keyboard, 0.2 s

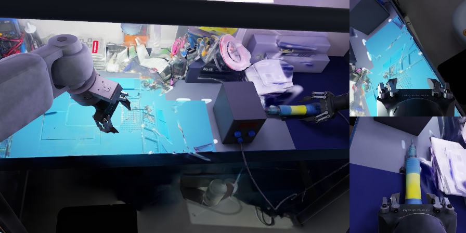R 572 843 705, -53 79 32, -12 -44 89, 61. L -35 735 522, 38 90 23, -36 37 -85, 70. Camera 864, 12 80 60, 99 -14 0

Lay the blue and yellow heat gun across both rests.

R> d2 r4 s1
